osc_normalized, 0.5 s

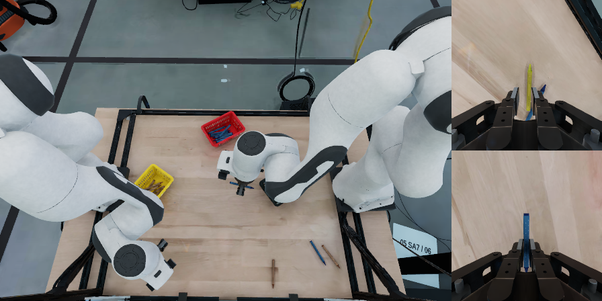R -5 -48 102, 1 2 -100, 97 -24 0, 7. L -247 253 58, 9 10 -99, -75 67 0, 18. Camera -312 4 1016, 44 1 -90, 1 -100 -1

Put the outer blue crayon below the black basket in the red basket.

[0.414, 0.144, -0.003, -0.002, -0.004, 0.176, 0.99, 0.006, 0.011, -0.108, -0.003, 0.001, 0.005, 0.57]
